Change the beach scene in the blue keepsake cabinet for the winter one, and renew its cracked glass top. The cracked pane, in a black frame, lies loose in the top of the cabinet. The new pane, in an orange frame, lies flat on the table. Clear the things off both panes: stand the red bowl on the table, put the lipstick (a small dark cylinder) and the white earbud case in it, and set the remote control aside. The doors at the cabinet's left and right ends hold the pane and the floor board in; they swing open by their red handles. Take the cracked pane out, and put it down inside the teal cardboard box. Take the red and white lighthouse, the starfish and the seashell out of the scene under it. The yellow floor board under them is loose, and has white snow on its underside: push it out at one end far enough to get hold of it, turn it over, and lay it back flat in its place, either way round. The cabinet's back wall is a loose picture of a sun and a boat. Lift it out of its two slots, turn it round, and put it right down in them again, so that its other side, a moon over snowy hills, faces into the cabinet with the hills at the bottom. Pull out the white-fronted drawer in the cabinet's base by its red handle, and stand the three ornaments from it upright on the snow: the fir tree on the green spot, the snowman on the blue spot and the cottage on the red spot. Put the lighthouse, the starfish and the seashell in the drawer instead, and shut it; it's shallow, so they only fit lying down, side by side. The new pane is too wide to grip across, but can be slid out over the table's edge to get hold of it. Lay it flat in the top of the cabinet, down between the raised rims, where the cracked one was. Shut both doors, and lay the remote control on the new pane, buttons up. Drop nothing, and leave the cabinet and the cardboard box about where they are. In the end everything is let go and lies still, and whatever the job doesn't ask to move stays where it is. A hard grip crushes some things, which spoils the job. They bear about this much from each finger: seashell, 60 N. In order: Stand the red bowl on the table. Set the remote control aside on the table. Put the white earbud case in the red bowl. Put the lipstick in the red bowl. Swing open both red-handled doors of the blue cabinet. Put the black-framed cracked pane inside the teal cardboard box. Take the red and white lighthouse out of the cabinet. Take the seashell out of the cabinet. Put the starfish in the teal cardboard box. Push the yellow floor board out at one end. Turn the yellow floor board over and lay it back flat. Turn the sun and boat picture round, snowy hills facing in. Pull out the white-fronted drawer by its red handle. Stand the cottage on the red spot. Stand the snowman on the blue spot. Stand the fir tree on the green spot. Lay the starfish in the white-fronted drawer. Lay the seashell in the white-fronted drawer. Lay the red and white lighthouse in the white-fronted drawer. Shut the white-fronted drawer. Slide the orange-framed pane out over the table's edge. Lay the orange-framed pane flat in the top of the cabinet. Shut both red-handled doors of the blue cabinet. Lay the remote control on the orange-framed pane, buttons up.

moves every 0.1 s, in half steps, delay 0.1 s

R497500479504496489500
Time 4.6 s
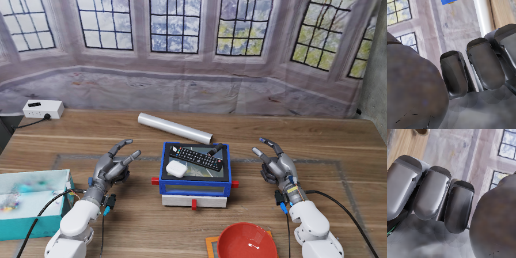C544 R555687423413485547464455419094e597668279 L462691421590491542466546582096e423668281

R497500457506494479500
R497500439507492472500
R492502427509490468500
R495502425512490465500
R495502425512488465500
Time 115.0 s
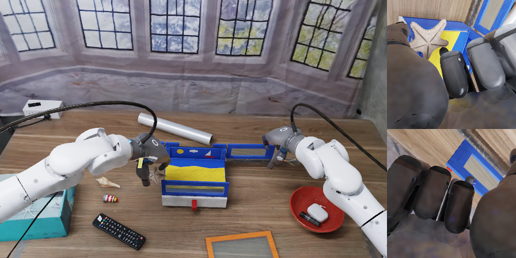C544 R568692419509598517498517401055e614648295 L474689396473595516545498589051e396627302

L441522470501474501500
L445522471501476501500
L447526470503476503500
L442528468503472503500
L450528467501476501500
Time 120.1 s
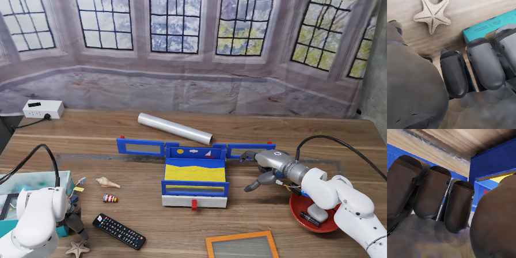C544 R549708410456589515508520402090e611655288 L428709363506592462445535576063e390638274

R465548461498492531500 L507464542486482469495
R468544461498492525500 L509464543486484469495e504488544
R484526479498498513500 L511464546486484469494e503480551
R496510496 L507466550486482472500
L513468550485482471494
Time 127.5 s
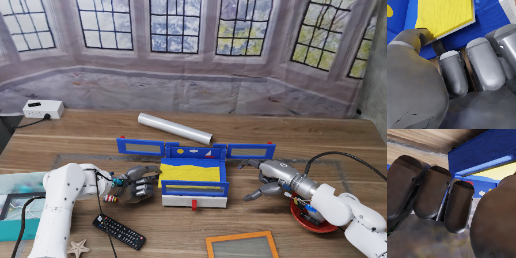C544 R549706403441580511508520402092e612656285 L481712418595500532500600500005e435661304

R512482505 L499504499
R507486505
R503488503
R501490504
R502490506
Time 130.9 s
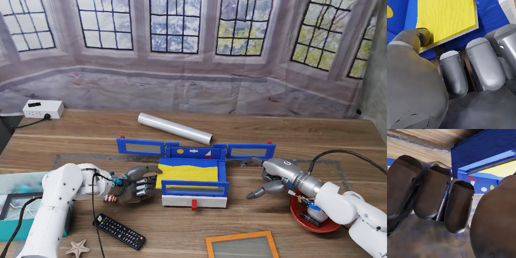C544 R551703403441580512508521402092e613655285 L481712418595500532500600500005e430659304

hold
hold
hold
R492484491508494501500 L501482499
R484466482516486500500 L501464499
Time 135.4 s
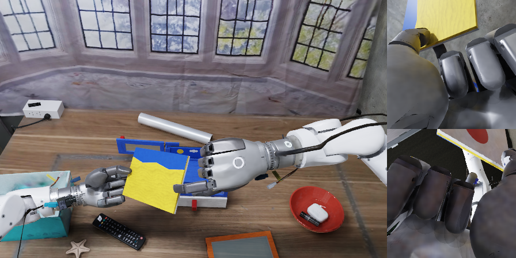C544 R502634347429566526571565528039e620629304 L469658376572436475569569523005e402651284

hold
hold
hold
hold
hold
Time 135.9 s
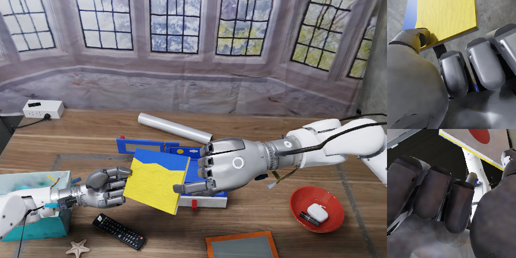C544 R502635347430566526571565528039e620629304 L469659376572435475569569523005e402651284

R491504505
R484508512
R482510513
R485510513
R489508512e499490508
R494504508e504486504
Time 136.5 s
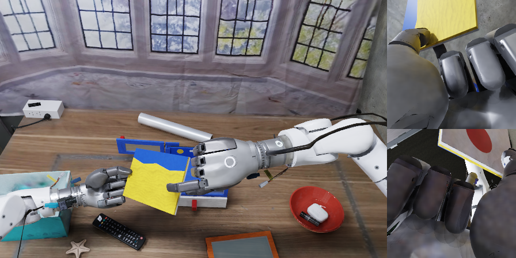C544 R498636349429566526571565528039e618630307 L469659376572435475569569523005e402651284

R495506507
R494508508
R492508509
R493506507
R496502504500502500462
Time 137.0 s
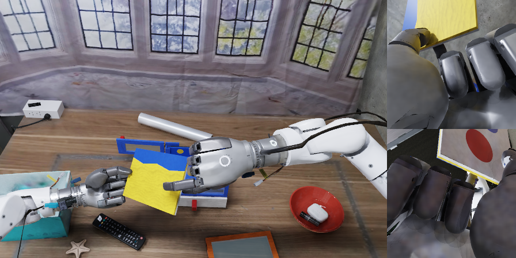C544 R497638351430566526571565528039e617630308 L469659376572435475569569523005e402651284

R500500503500502500462
R500500500500500500495
hold
hold
hold
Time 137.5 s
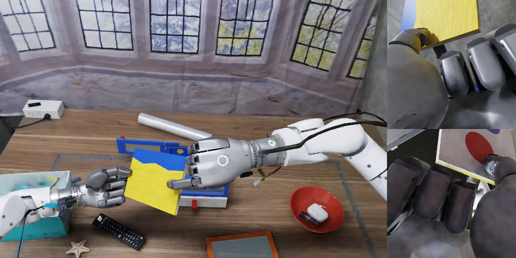C544 R496638351430566527571564528005e617630309 L469659376572435475569569523005e402651284

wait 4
L500500500500500500531
L501500499500500500531
L501500499500500500518
hold
hold
hold
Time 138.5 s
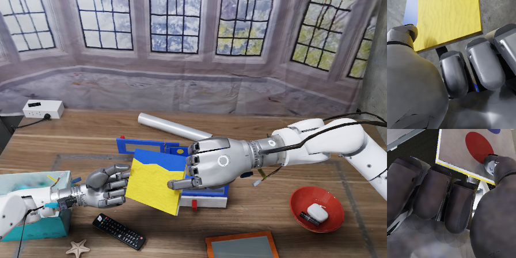C544 R496638351430566527571564528005e617630308 L469659376572435475569568523030e402651285

hold
L484514506
L468528512
R501492501491506508499 L466532516511498509500
R503484503482512516499 L472524514522498515500
R504486507478516520499 L481510509529498520500
R505486509473518521499 L488506508528498523500
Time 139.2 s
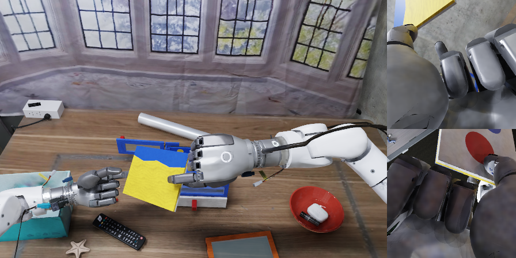C544 R496635352426562525567572518005e618631305 L462664378577444469563571531030e402650287

R508486512472518522499 L491504505531498523500
R509486516473516521499 L490502506533498522500
R512486519473516521499 L488502505531498523500e483480496
R513484523472516522499 L488504505530498522500e482478495
R517486528470514521499 L491508502531500523500
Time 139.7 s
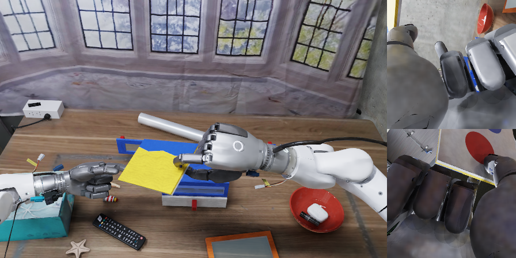C544 R498629356418552523551585489005e621636297 L459666380587472459548571553031e399646286

R518488532470514521499 L493508504531500523500
R522488540472516520499 L493504504530502522500
R522490540471514518499 L490506504531502520500
R524492543469512519499 L490504506531500520500
R527494546469514519499 L488502508531500520500
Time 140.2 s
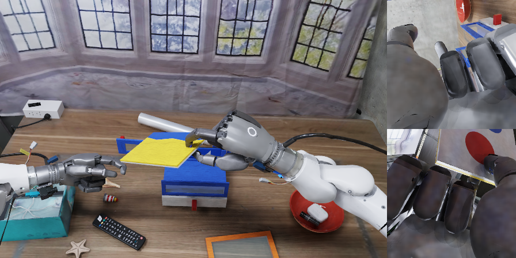C544 R504624367411540521529586458005e622640291 L457668381589505455533560573031e396643285

R528500547469514519499 L488506505533502522500
R528502547469512519499 L488506505533502522500
R530506551469510519499 L490504506530502522500
R531508553469510519499 L490506506530502522500
R532512554469510519499 L490506506531502520500
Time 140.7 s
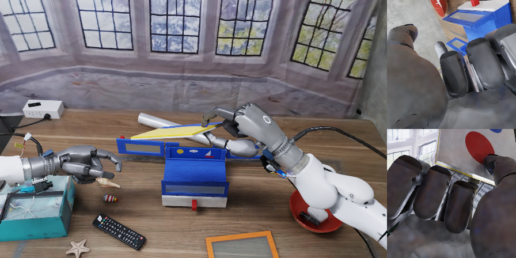C544 R511623379407530521510576435005e622642289 L454670383585532459525544586031e395642284

R532514554469510519499 L488506505531502520500
R532520554469510519499 L487506506530502522500
R531524553469510519499 L487506506530502522500
R531528553468508521499 L487508506531504520500
R531530553468508521499 L487508506531504520500
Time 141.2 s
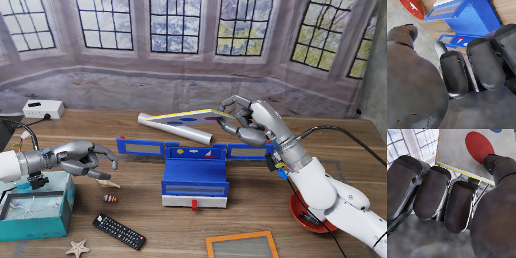C544 R520626393404518523490554417005e620645288 L451671385575559471520522595031e393640282

R532536552469508519499 L487508509530502522500e489484491
R531538550469508519499 L485508508531502523500e488484489
R530542549468508518499 L486512505531504523500
R527544546468508518499 L486512505529504520500
R524546543469506519499 L485510508529504520500
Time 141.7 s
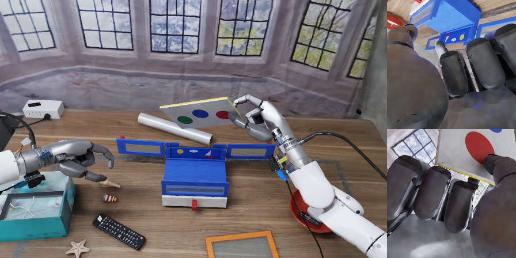C544 R529635407404508527476525406005e618648288 L447674387561579489520498598031e391638280

R523548541468506521499 L484510509530504522500
R522552540466506519499 L484510509530504522500
R519554534468506518499 L481510509530502522500
R517552531469506519499 L481510509530504522500
R515554529469506519499 L481512509530504522500
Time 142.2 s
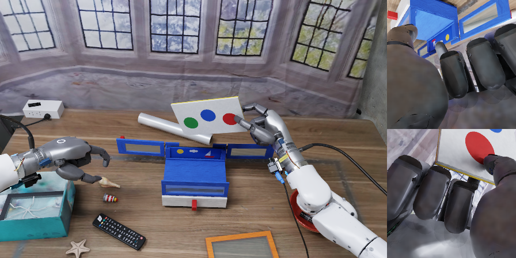C544 R536648418405499532468490406005e615651288 L443677390543590511526476593031e390637277

R513554526468506518499 L482510510527504519500
R513552523468506518499 L484510509525504516500
R507550517468504518499 L491506505514502509500
R505548514468504518499
R502546511468504518499
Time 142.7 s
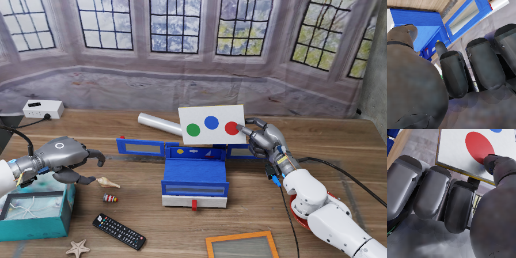C544 R539663424408495538468457416005e613653289 L439680392530591527533463587031e390638275

R501544510468504518499e487510501
R498542507468502515499
R498540504468502515499
R499536501468502515499
R497530500466502516499
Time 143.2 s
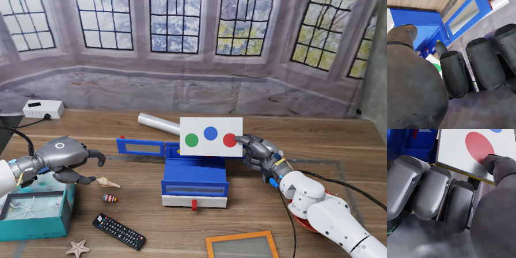C544 R539677425410494542475428435005e611654289 L439680392530591527533463587031e390638275

R496528498467502514499
R495524497467500514499
R495520494467498514499
R498516494468498512499
R498510491467496511499
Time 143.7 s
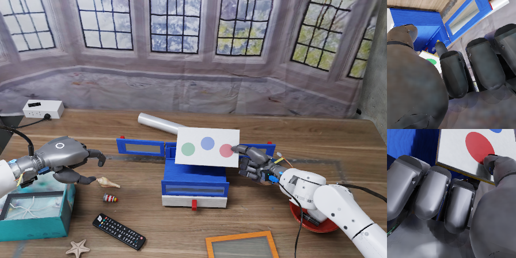C544 R537686422410496544486408463005e611653293 L439680392530591527533463587031e390638275

R498506491468496509499
R500498500483498505499
R500496500486496505499
R499500493480494507499
R502498493480496507499
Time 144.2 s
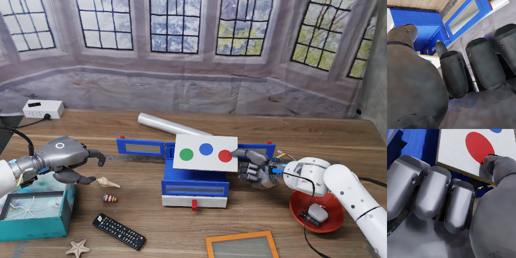C544 R536689419408500540494401485005e610649299 L439680392530591527533463587031e390638275

R501496499488498505499
R500496497487496503499
R499498493483494505499
R500496494483494505499
R501496501491498502499
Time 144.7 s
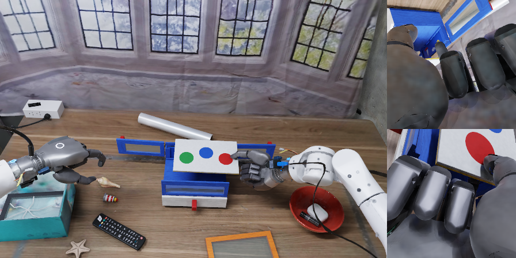C544 R536689416407502535499400502005e609646304 L439680392530591527533463587031e390638275

R501496504
R497498503
R497498503
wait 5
R499516499496500498499
R500534497493500495499
R500548497495500497499
